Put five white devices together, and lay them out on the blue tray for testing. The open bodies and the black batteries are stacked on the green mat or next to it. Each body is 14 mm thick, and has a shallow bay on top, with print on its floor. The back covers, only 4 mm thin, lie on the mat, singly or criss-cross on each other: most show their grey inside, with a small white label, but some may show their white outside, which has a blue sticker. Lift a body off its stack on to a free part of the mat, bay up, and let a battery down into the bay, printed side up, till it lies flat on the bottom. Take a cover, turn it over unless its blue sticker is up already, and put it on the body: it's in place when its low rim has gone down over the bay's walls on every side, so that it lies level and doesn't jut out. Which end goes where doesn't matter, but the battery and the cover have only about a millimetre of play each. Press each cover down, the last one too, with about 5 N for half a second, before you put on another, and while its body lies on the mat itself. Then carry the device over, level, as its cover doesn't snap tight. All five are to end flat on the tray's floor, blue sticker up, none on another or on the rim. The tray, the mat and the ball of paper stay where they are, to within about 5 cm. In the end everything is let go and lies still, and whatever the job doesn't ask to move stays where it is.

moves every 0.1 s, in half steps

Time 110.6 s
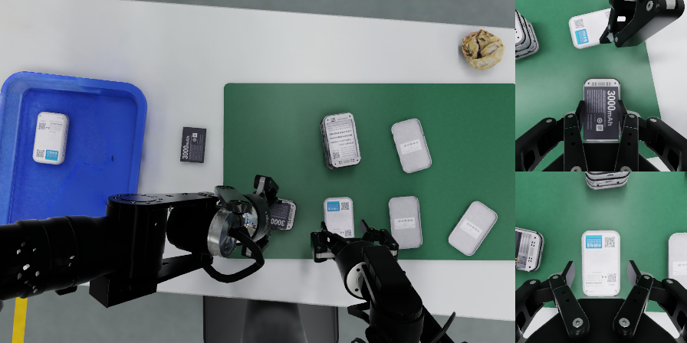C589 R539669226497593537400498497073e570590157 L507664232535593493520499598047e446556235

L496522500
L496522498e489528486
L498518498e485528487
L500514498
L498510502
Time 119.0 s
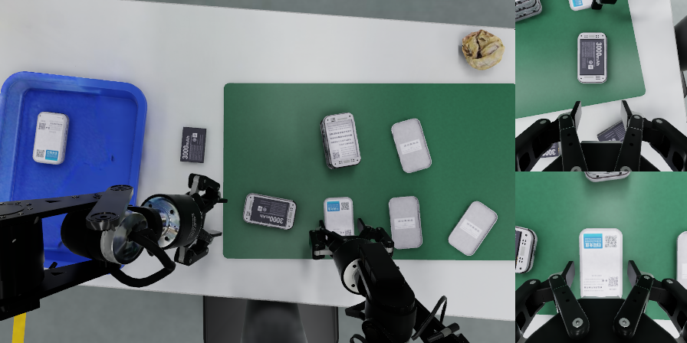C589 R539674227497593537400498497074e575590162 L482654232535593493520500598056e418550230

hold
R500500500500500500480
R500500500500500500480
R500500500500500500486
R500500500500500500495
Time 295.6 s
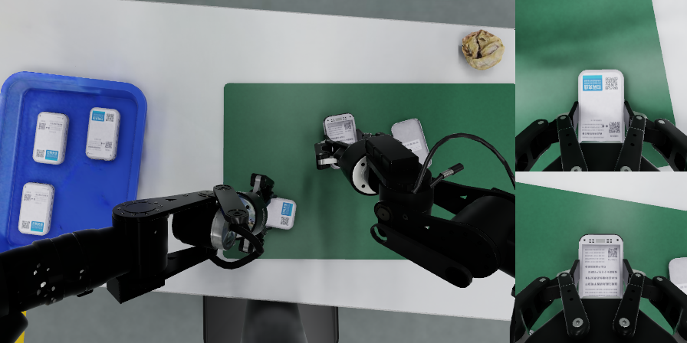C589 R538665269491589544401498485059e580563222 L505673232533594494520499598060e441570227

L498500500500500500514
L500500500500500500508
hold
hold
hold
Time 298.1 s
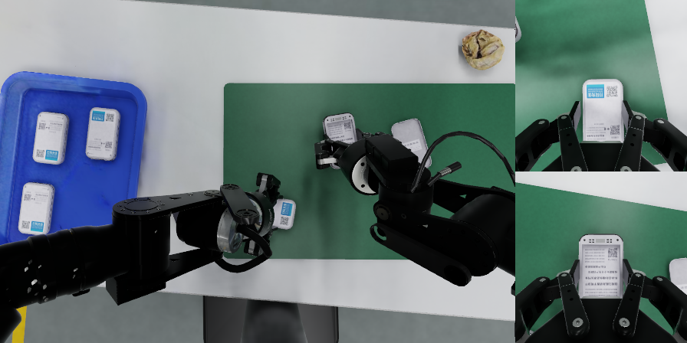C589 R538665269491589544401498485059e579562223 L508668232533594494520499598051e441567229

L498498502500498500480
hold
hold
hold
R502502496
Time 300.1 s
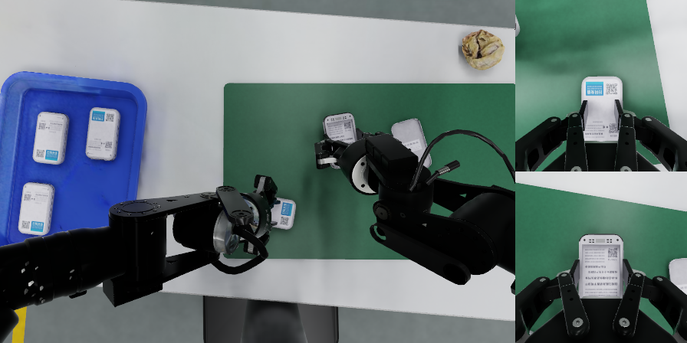C589 R538665269491589544401498485059e578561224 L507668232533594495519499598039e440568228

L498504496
L498504496
R502502496 L498504496
R504502496 L498504496
R504502496 L498504496
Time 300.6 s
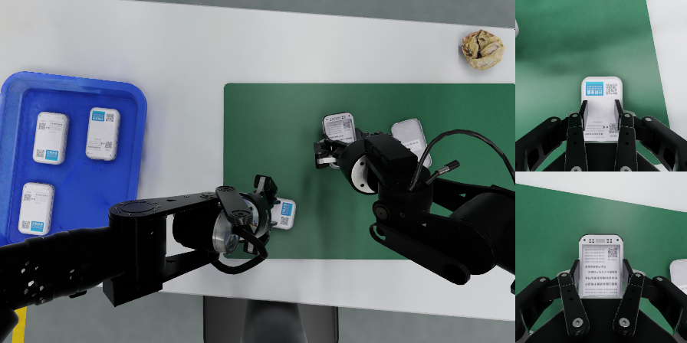C589 R538665270491589544401497484059e578561224 L507668232534594495519499598039e440568228

R504502498 L498504496
R504502500 L498504496
L498502496
L498502496
L498502496
L498504496
L498504496
L498504496
L498504496
L498502496
L500500498
L502498500
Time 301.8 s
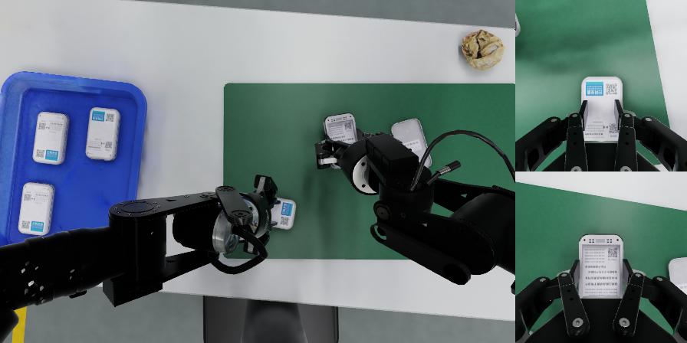C589 R538666269491589544401498485059e578561224 L507668232534594495519499598039e440568228

L502498500498502502538
L502498500498502502538
L502496500498502502528
L504494504500500500509
L504494504
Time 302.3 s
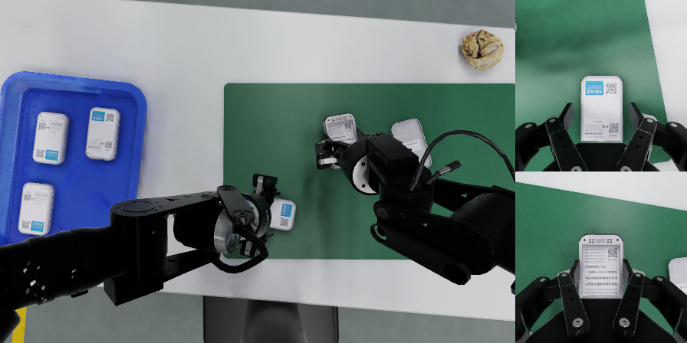C589 R538666269491589544401498485059e578561224 L506669232533594494520500598077e441567229

L504496504
L504496502
L504498502
L496508500
L488520497
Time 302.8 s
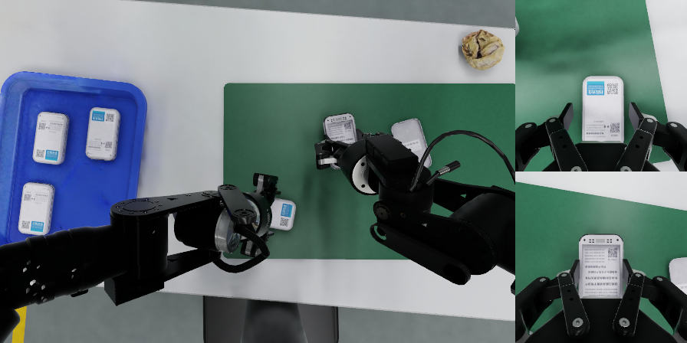C589 R538666269491589544401498485059e578561224 L507668232533594494520500598077e441567229

L488528499
L490534498
L490530496
L494524496
L494518494
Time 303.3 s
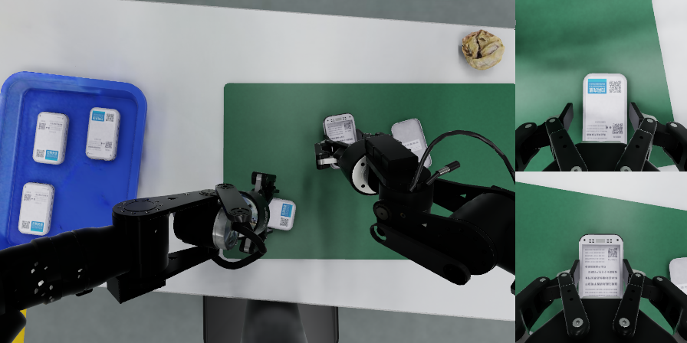C589 R538666269491589544401498485059e578561224 L506671233533594494519499598077e441569228

L494514494
L494510494
L494508494
L496506494
L496504496
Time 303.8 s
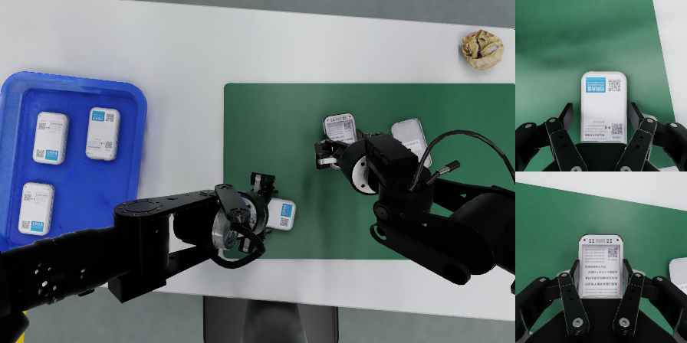C589 R538666269491589544401498485059e578561224 L505672232533594494519499598077e442569227

L498502496500500500473
L500500498500500500473
L500500500500500500482
L500500500500500500491
L500500500500500500491
L500500500500500500491
L500496500
L500494500
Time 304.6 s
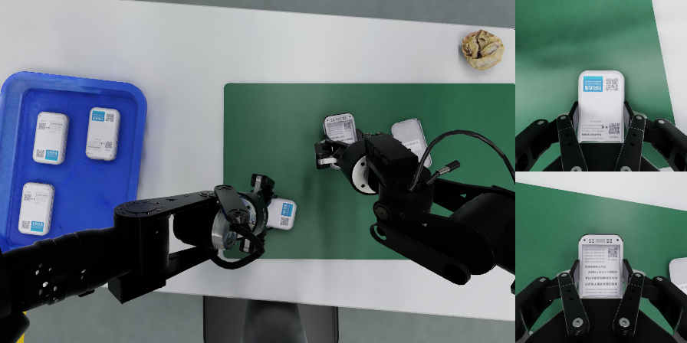C589 R538666269491589544401498485059e578561224 L505673232533594494520499598060e442570227

L500486500
L500480504
L476460509
L455440516
L429436521
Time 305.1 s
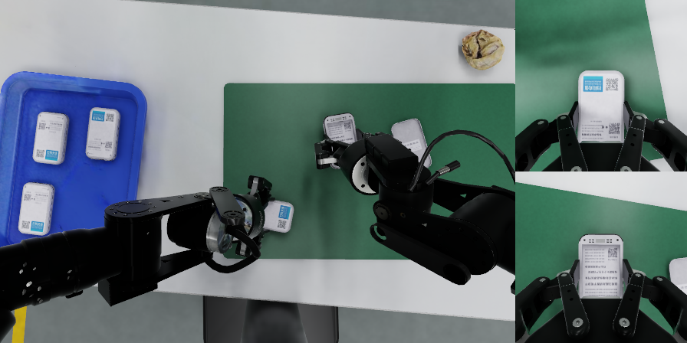C589 R538666269491589544401498485059e578561224 L503670231533594493520500598060e438567228

L411438524
L421450522
L411456522502496500490
L403462520
L415470518
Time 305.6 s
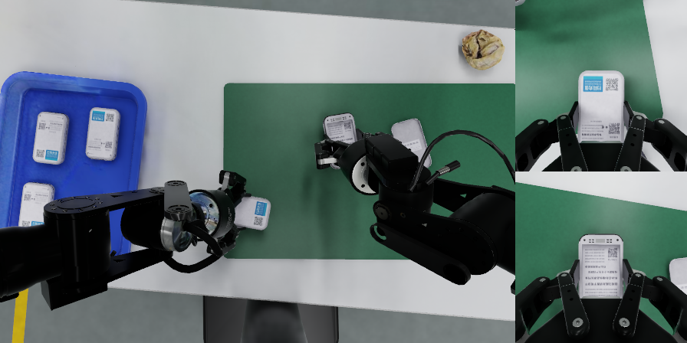C589 R538666269491589544401498485059e578561224 L491663233533594494519500598060e427560229

L407472518
L399472521
L413476518
L405478520500498500490
L399480521
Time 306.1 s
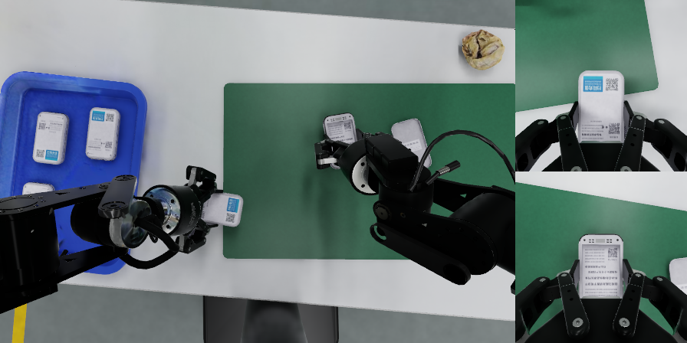C589 R538666269491589544401498485059e578561224 L478660235533594494518500598060e418555228

L413482518
L403484520500498498490
L397484521
L411486518502498498490
L401486521
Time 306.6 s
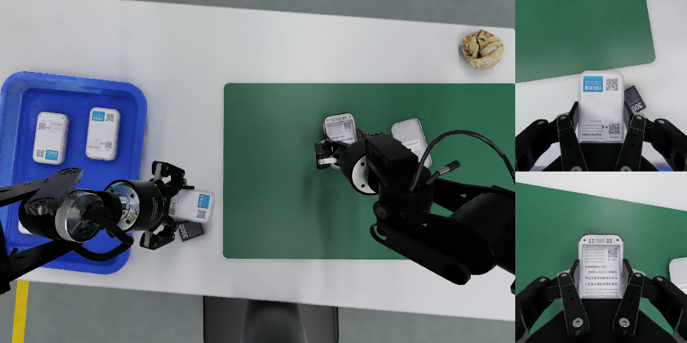C589 R538666269491589544401498485059e578561224 L466659237533594494517500598060e411550225

L395488523502496500490
L409490520
L401490523
L393490523
L407492520
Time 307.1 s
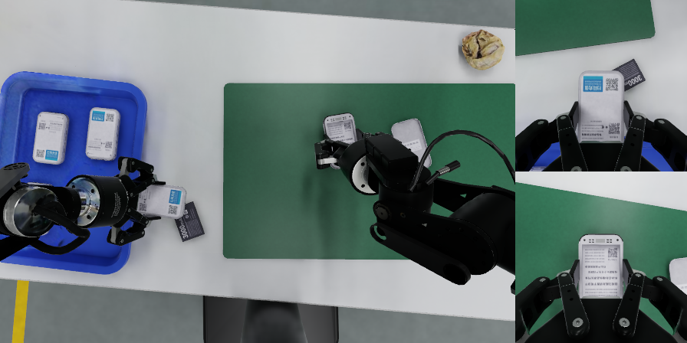C589 R538666269491589544401498485059e578561224 L452658239534594495516500599060e405546222

L399494521
L393496521500498500490
L407496518
L399500517
L393502517500496502490
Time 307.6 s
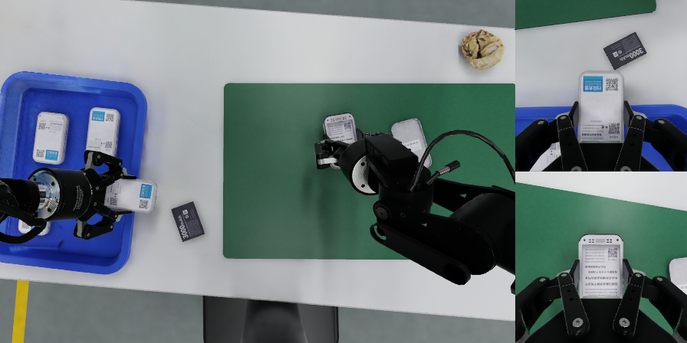C589 R538666269491589544401498485059e578561224 L440657242534594495515500599060e402545219

L407502516
L403506516
L407508516
L411510514
L427508513e506508504
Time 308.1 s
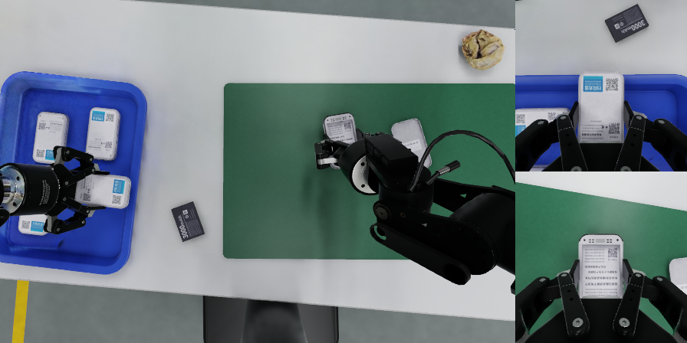C589 R538666269491589544401498485059e578561224 L427659244533594495514500599060e401546217

L436512511e510514508
L448514510
L458516510
L464518510
L472516509
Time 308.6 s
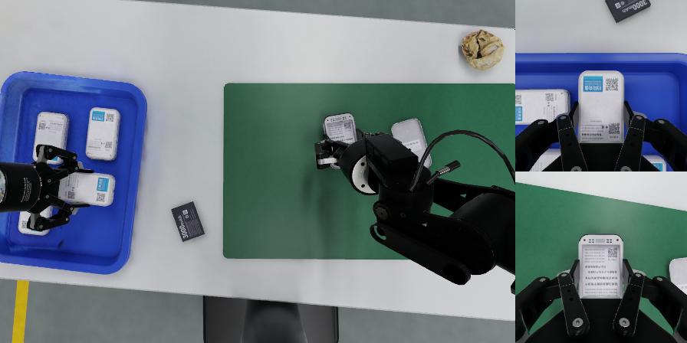C589 R538666269491589544401498485059e578561224 L418661245533594495514500599060e402548218

L476516507
L478514507
L480514507e518520509
L482512507e519518511
L488508507
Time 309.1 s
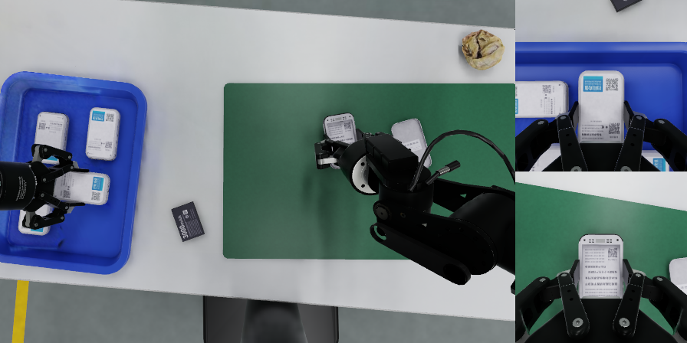C589 R538666269491589544401498485059e578561224 L415663245533594495514500599060e404551218

L492506506
L496502506
L498500506
L500500506
L500500506
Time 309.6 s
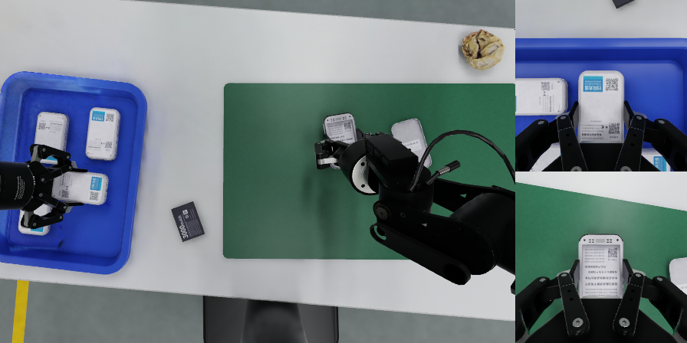C589 R538666269491589544401498485059e578561224 L414664245533594495514500599060e405552219

L502498506
L502498506
hold
hold
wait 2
R494500498500496500490e498500500
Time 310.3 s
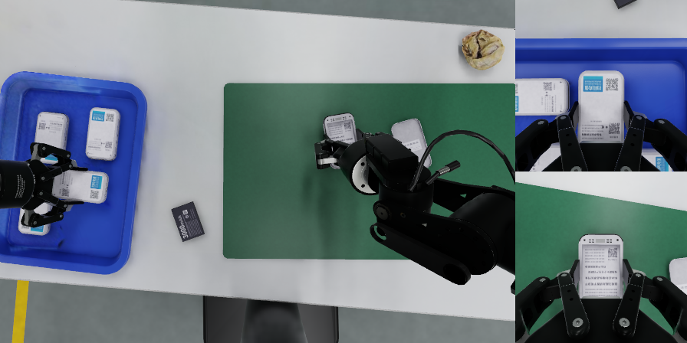C589 R538666269491589544401498485059e578561224 L414664246533594496514500599060e405552219

R478500493500486500490e496500500
R453500486502470502490e492502500
R421500474502450504490e488506501
R392500455504430506490e482508501
R371502434504412506490e478510501
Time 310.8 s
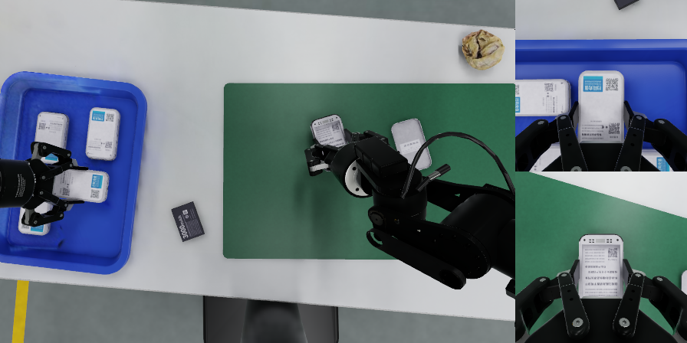C589 R531665268483588543405497469059e577561224 L415664246533594496514500599060e405552219

R358504408502398506490e474512499
R355506384502388504490e472514499
R360510364500382502490e470516497
R373512350498382498490e470516497
R391514345498384496490e470516497
